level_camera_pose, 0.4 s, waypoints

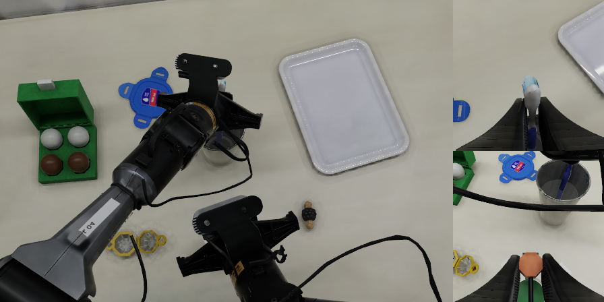R -3 705 132, -28 71 64, 93 3 37, 17. L -10 764 340, 24 77 59, 96 -9 -27, 9. Camera 914, 0 95 31, 100 0 0
R499676283472571564593503537017 L498691335524577559596491473009

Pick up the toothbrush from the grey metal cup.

R501684284483571568597501523011 L498691335524577559596491473002
